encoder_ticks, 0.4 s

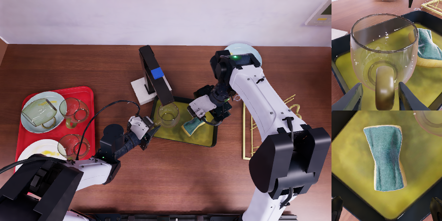R joints 9 124 106 -78 -14 -115, 380 -142 96, -15 21 -97, 83 56 -1, 82. L joints -21 104 23 58 26 10, 339 46 71, 63 -69 -36, -74 -67 1, 36. Camera 149 -1 707, 36 1 -93, 2 -100 0
2146,3458,3249,1156,1894,741,82,1813,3237,2312,2703,2340,2165,36

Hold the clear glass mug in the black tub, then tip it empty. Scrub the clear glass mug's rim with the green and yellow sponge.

2150,3477,3178,1246,1885,756,82,1809,3257,2306,2738,2327,2163,36
